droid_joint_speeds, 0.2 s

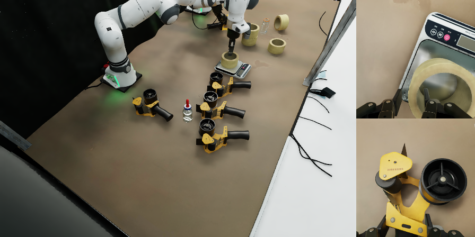R joints 58 72 34 -50 -52 136 38, 264 323 60, 23 35 -91, 83 -55 -1, 59. L joints -39 54 -17 -67 17 118 -77, 495 -50 84, -1 0 -100, 35 -94 -1, 39. Camera 851 -1134 867, -37 48 -80, 84 54 -6

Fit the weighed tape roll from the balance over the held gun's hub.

[0.00, 0.00, 0.00, 0.00, 0.00, 0.00, 0.00, 0.78, 0.01, -0.03, 0.00, -0.04, 0.00, 0.03, 0.00, 1.00]
